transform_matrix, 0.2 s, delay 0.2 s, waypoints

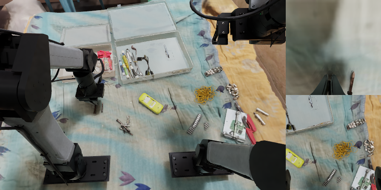R 271 -256 346, 47 -1 -88, -2 -100 0, 98. L 264 184 19, -12 0 -99, 0 -100 0, 5. Camera -41 3 629, 48 -4 -88, -5 -100 2
right matrix: 0.883 -0.021 0.469 0.271 -0.017 -1.000 -0.013 -0.256 0.469 0.003 -0.883 0.346; gripper: 0.098
left matrix: 0.993 -0.002 -0.118 0.264 -0.002 -1.000 -0.003 0.184 -0.118 0.004 -0.993 0.019; gripper: 0.005

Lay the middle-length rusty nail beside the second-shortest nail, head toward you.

right matrix: 0.883 -0.021 0.469 0.271 -0.017 -1.000 -0.013 -0.255 0.469 0.003 -0.883 0.346
left matrix: 0.994 0.000 -0.106 0.273 0.000 -1.000 0.000 0.186 -0.106 0.000 -0.994 0.025; gripper: 0.000
